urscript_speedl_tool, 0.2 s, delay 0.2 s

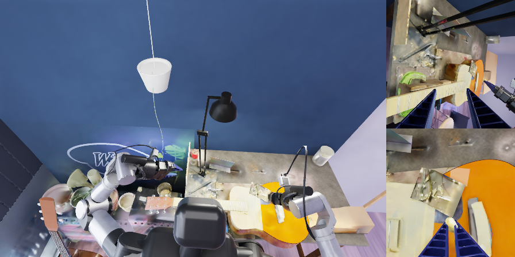R 434 966 420, -6 84 53, 99 10 -5, 10. L -54 858 500, 71 61 34, 62 -78 10, 46. Camera 1157, 2 73 68, 100 -3 0

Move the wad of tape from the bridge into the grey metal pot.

speedl(in_tool([0.036, -0.138, 0.004, 0.40, 0.11, -0.09]), a=5) # right
rq_move(254) # right
speedl(in_tool([-0.040, 0.035, 0.048, -0.16, -0.18, -0.33]), a=5) # left
rq_move(144) # left
